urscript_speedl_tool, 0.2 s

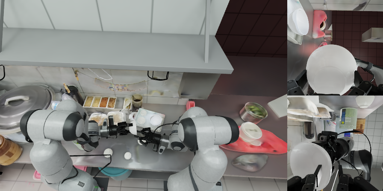R -32 944 453, -97 -4 23, -23 4 -97, 35. L -59 942 499, 99 2 16, 2 -100 2, 88. Camera 1144, 1 76 65, 100 -2 0

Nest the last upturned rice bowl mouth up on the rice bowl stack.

speedl(in_tool([0.000, 0.000, 0.000, 0.00, 0.00, 0.00]), a=5) # right
rq_move(156) # right
speedl(in_tool([0.000, 0.000, 0.000, 0.00, 0.00, 0.00]), a=5) # left
rq_move(115) # left
